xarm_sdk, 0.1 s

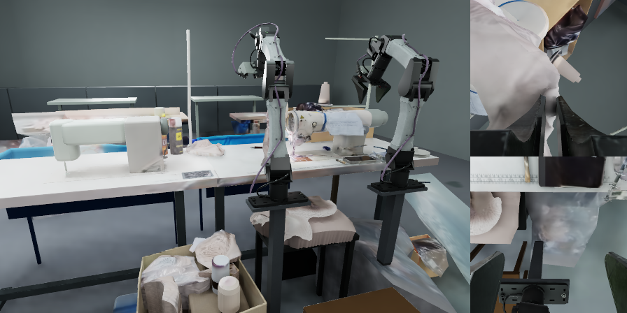R 275 -294 318, 49 0 -87, 2 -100 1, 87. L 450 118 414, 76 -24 -61, 64 10 76, 9. Camera -827 626 438, 92 -25 -29, -26 -97 0
right.set_servo_cartesian([274.6, -293.6, 317.5, 179.0, -29.2, 1.6])
right.set_gripper_position(850)
left.set_servo_cartesian([449.8, 117.8, 414.3, 128.5, 13.1, 83.0])
left.set_gripper_position(87)

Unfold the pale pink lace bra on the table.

right.set_servo_cartesian([274.5, -293.6, 317.6, 179.0, -29.2, 1.6])
left.set_servo_cartesian([446.0, 147.9, 416.6, 123.1, 12.7, 81.4])
left.set_gripper_position(0)
